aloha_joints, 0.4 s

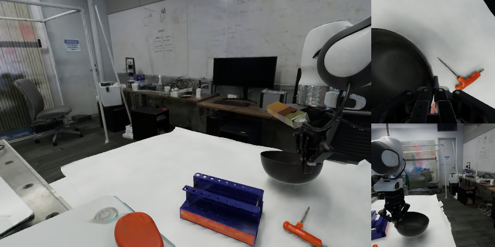R joints -40 -6 36 -142 8 133 120, 451 -19 114, -5 6 -100, -76 65 8, 5. Camera 317 522 407, 71 -63 -32, -67 -74 -3
[-0.696, -0.107, 0.630, -2.472, 0.144, 2.326, 2.100, 0.06]

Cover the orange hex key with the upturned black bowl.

[-0.706, -0.009, 0.572, -2.216, 0.269, 1.823, 2.029, 0.00]
